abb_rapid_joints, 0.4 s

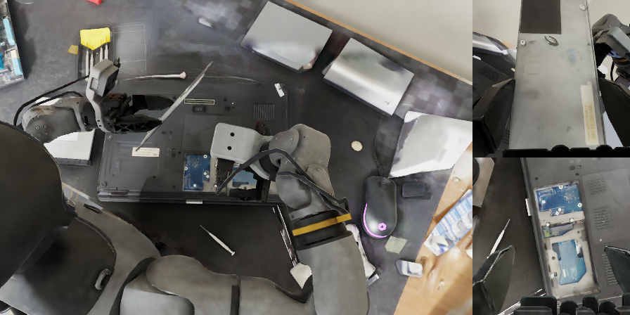R joints -46 -78 33 -22 30 26 81, 216 -131 126, -11 47 -88, 98 20 -2, 81. L joints -7 35 -6 -17 -71 34 -41, 250 24 143, 36 -92 19, -76 -17 63, 69. Camera 49 -197 765, 27 12 -95, 40 -92 0
T_ROB_R: MoveAbsJ [-45.8,-78.3,32.6,-21.8,29.9,26.2,80.5], vmax, fine, tool0;
T_ROB_R: g_MoveTo 81.3;
T_ROB_L: MoveAbsJ [-7.1,35.1,-6.4,-17.2,-70.9,34.0,-41.0], vmax, fine, tool0;
T_ROB_L: g_MoveTo 69.2;

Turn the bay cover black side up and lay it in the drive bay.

T_ROB_R: MoveAbsJ [-48.8,-81.1,36.8,-21.1,32.7,23.5,78.0], vmax, fine, tool0;
T_ROB_R: g_MoveTo 81.8;
T_ROB_L: MoveAbsJ [-8.8,32.6,-6.2,-14.0,-72.5,32.1,-45.5], vmax, fine, tool0;
T_ROB_L: g_MoveTo 58.2;
